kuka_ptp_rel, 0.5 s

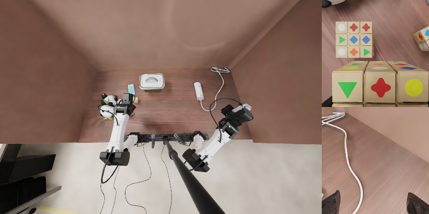R joints -48 47 52 -35 -1 -1, 195 -465 284, 57 -64 -51, -75 -67 1, 60. L joints -3 67 60 -70 -19 -54, 225 305 183, 22 33 -92, 82 -57 -1, 57. Camera 26 45 891, 30 -1 -95, -1 -100 0

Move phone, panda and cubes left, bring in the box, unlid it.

R: GRIP(59.8)
L: PTP_REL {A1 0.04, A2 0.02, A3 0.08, A4 -0.01, A5 0.00, A6 0.04}
L: GRIP(37.3)
